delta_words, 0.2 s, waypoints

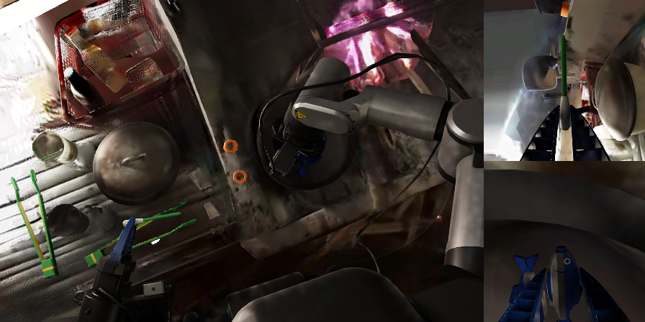R 113 995 226, -12 97 -20, -86 0 51, 46. L -233 885 50, 26 -1 96, 1 100 0, 13. Camera 1001, 0 98 20, 100 0 0

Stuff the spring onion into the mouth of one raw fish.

R right 0 tipaway 0 close 45 L right 1 away 1 tipaway 0 close 13
